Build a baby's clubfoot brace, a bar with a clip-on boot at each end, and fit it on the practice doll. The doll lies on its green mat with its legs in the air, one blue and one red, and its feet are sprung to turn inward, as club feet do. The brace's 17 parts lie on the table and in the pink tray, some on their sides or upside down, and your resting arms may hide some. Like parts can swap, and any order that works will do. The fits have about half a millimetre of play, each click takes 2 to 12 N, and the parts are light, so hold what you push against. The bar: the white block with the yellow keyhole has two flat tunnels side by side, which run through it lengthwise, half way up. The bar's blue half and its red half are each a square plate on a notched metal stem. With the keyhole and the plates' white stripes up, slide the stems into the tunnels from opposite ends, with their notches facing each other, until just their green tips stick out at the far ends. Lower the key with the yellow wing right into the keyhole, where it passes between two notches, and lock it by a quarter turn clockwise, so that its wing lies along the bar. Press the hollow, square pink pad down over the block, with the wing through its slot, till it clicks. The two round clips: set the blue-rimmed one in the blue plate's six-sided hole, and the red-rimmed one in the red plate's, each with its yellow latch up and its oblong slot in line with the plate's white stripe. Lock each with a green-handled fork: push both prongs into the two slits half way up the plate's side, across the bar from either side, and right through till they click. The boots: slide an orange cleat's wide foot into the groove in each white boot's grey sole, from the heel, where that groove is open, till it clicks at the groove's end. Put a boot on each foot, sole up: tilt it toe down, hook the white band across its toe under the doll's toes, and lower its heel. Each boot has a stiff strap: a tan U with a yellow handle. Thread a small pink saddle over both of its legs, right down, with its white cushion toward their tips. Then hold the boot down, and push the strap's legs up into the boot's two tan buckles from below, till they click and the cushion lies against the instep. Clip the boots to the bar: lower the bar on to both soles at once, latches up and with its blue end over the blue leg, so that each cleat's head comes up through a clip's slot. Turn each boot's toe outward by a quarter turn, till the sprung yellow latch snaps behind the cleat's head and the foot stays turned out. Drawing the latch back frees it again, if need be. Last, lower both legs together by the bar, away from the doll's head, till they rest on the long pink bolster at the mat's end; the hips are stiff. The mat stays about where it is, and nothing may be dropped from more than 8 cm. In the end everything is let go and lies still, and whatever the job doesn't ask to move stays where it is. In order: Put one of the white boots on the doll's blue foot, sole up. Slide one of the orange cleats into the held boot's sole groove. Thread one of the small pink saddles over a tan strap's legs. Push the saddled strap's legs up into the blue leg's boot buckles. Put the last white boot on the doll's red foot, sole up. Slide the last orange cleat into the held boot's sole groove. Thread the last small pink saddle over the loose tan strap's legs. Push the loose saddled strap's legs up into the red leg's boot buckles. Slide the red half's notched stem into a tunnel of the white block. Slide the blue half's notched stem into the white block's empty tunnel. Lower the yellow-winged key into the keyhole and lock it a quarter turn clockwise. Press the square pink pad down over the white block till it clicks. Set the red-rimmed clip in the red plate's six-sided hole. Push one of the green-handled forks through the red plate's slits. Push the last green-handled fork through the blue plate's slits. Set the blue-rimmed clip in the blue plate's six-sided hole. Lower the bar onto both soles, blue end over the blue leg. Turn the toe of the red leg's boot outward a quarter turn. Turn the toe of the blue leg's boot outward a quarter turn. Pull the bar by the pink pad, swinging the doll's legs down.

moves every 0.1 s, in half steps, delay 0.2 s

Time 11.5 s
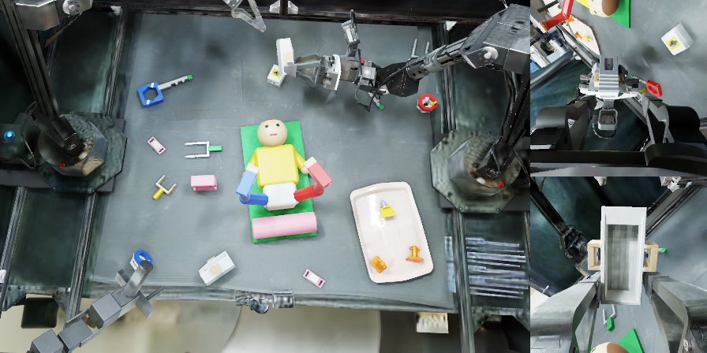C574 R511691369402493516507571570032 L502682385574547452501571570054

R492490505502498507490 L500476500502502494500
R494490504 L502478501502500494500
R497492503 L502476501502500494500
R497490503 L501476503502500494500
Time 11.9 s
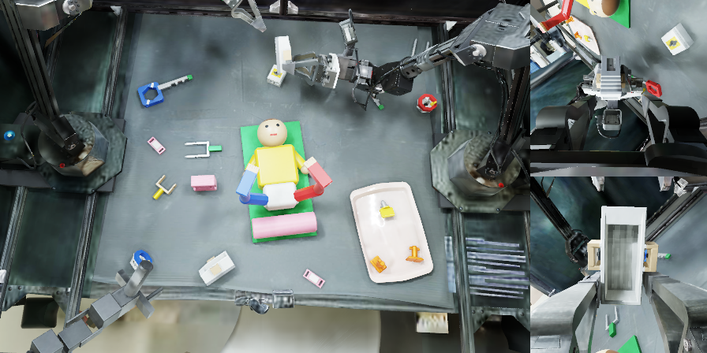C574 R510691371402489515503571570032 L502682385574547452501571570054

R497492503 L501476503502500494500
R496490505 L499476502502500494500
R496492505 L502476501502500494500
R497494503 L502476501502502494500
R497492503 L502476501502502494500
R497492501 L502476501502500494500
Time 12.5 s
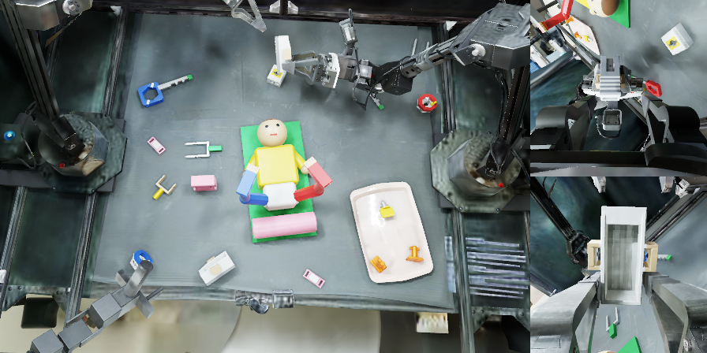C574 R510690371402488515502571571032 L502682385574547452500571570054

R497492503 L502478501502500494500
R496494500 L502478501502500494500
R497494503 L500478500502500494500
R497492501 L500478500502500494500
R497492501 L501478498502502494500
R497494501 L501478498502502494500
R497496501 L501478498502502494500
R497494501 L501478498502502494500
R499496504 L500478500502502494500
R497496501 L501478498502502494500
L500478500502500494500
R497494501 L500478500502500494500
R497496501 L516486491500506489500
R498496499 L529490486498510484500
R497494501 L529490486498510484500
R497496501 L530482479500508485500
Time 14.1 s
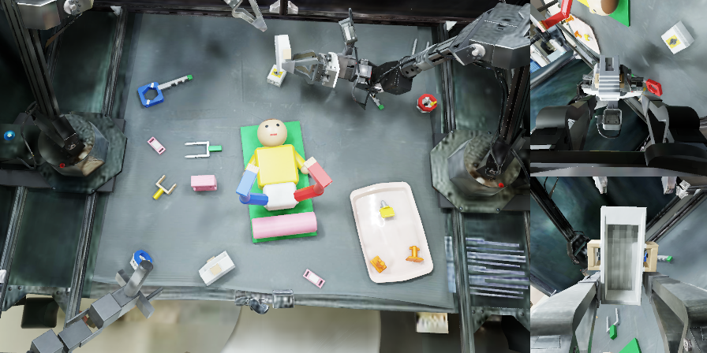C574 R510690371402488515502571571032 L503682385575545451502571570054

R497494501 L527478480501506487500
R500496500 L527478480501506487500
R497496501 L521478485502504490500
L518478488503504493500
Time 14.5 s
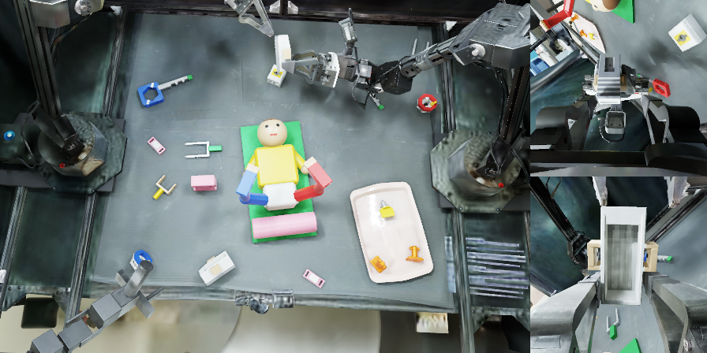C574 R510690371402488515502571571032 L507684383575541448507573568054

L518478488503504493500
L518480486503502493500
L519482484503502493500
L520484482503504493500
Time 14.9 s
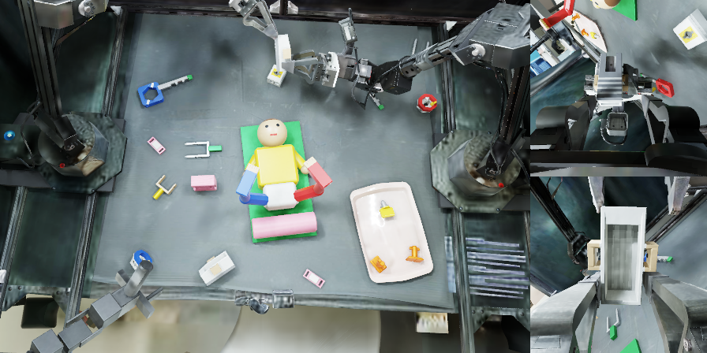C574 R510690371402488515502571571032 L510684382575540448508573568054

L514484480502506494500
L511484483502506494500
L511484483502506494500
L511482483502506494500
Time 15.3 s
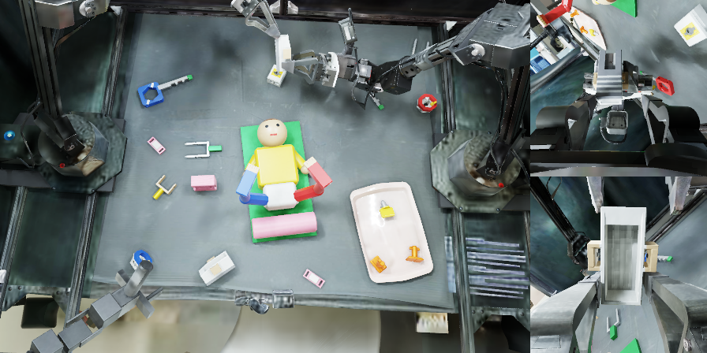C574 R510690371402488515502571570032 L511684382576539449508573568054

L512484481502506494500
L511482483502506494500
L511482483502506494500
L509484482504506495500
L509484482502506494500
L509484482504506495500
L509484482504504495500
L510482480504506495500
L509484482504506495500
L509486476503508497500
L512488470503508497500
L514490465503510497500
L515492461503510497500
L515490463503510497500
L515492463503510497500
L515492463503510497500
L512490464503510497500
L512490464503510497500
L511492466503510497500
L511492466503510497500
L512492464503510497500
L512492464503510497500
L512492464503510497500
L512492464503510497500
L511492466503510497500
L510492463503510497500
L510492463503510497500
L512490464503510497500
L510492463501510496500
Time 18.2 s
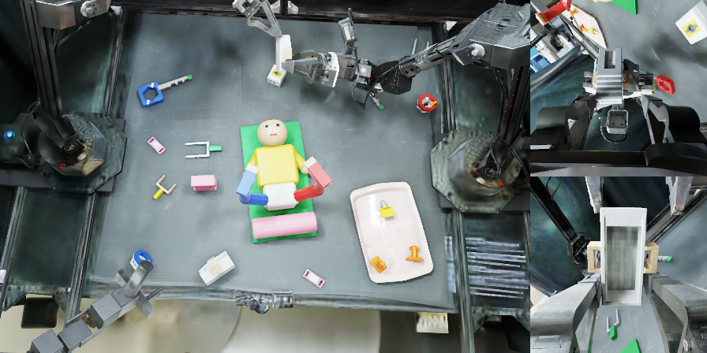C574 R510690371402488515502571570032 L512684382577539449509573568054

L512492464503510497500
L512494459503512499500
L510496452503514499500
L511498449503514499500
L513498451503514499500
L512500453502514501500
L512498453503514499500
L511498455503512499500
L511498455503512499500
L511498455503512499500
L511500455502512501500
L511498455503512499500
L509498454503514499500
L511498455503512499500
L511498455503512499500
L511498455503512499500
L511498455503512499500
L510498457503512499500
L509498454502514501500
L511498455503514499500
L500500500500500500500
L500500500
L500500494
L499500491
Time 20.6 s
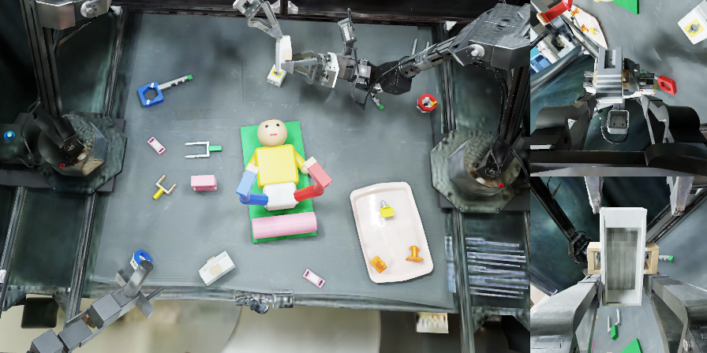C574 R510690371402488514502571571032 L512684382577538449509573568054

L499500491
L503498482
L508494473501506498500
L510492468501508498500
L510492468501508498500
L510492468503508499500
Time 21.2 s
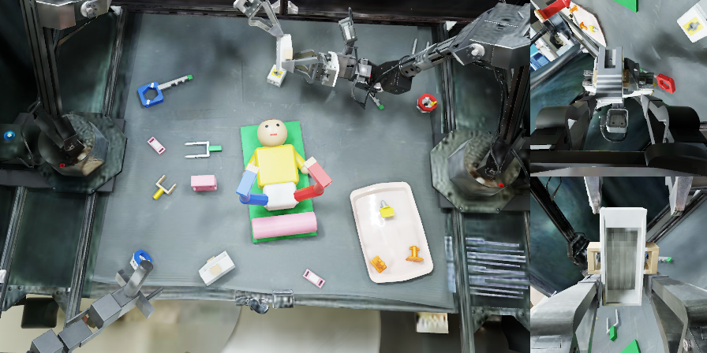C574 R510690371402488515502571571032 L512683382578538450508573568054

L508494469503508499500
L509494467502508501500
R498500495 L510494468500508500500
L508494469501508498500
L509492467503510499500
L509494467503508499500
R500502496 L509494467503508499500
L508494469503508499500
L508492469503508499500
L508494469503508499500
L509494467503510499500
L508494469503508499500
L506492464503512510500
L502488458505516521500
L503486460507516516500
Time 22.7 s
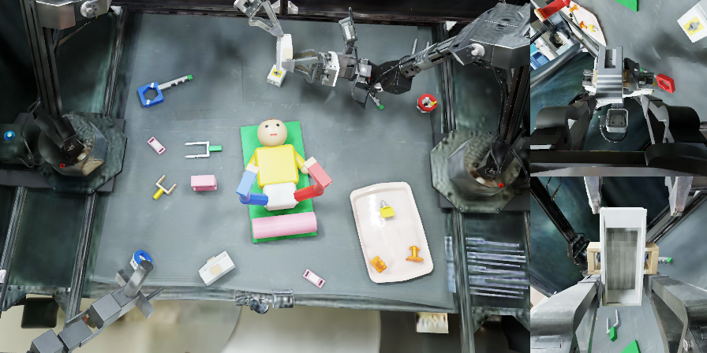C574 R510690371402488515502571571032 L512683382577539450507574567054

L508490458506516511500
L507484471505512510500
R501506498 L509484482505506504500
R501506498 L511486487
